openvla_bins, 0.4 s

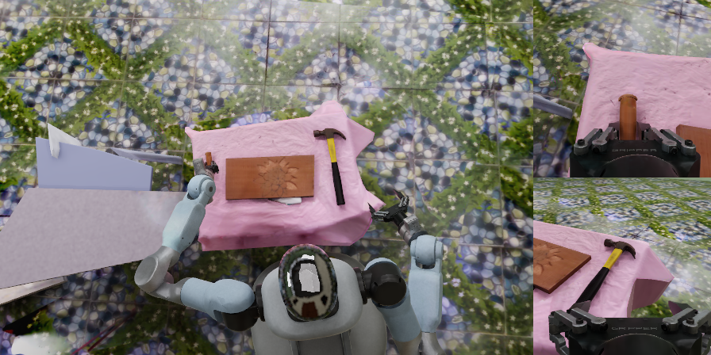R 417 67 1711, -32 -56 76, 88 -47 3, 104. L -239 -63 1948, -2 -34 94, 98 -20 -5, 25. Camera 1853, -10 -25 -96

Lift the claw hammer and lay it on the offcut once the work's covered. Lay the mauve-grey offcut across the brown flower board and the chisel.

128 128 128 128 128 128 255 127 128 124 128 128 128 113
